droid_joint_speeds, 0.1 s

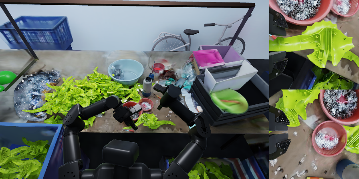R joints -103 -49 80 -94 -15 83 83, 533 -268 146, 15 21 -96, 81 -58 0, 7. L joints -97 21 -75 -92 142 78 51, 396 -62 105, 17 -35 -92, -89 -46 2, 34. Camera -126 -47 1074, 68 -1 -74, 0 -100 1

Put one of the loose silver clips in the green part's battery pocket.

[-0.98, -0.06, 0.43, -0.08, -3.93, 0.09, -3.56, 0.98, 0.00, 0.00, 0.00, 0.00, 0.00, 0.00, 0.00, 0.78]
